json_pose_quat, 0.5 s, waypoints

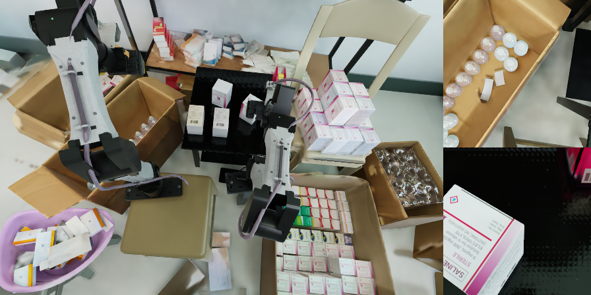R 238 -241 142, 71 -10 -70, -15 -99 -1, 94. L 278 222 315, 47 -2 -88, 0 -100 2, 94. Camera -202 -8 790, 41 -8 -91, -9 -99 4
{"right": {"position": [0.238, -0.241, 0.142], "rotation": [0.024, 0.918, -0.071, 0.389], "gripper": 0.094}, "left": {"position": [0.278, 0.222, 0.315], "rotation": [0.011, 0.970, 0.000, 0.244], "gripper": 0.094}}

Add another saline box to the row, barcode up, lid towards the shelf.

{"right": {"position": [0.236, -0.239, 0.135], "rotation": [-0.103, 0.887, 0.170, 0.417]}}
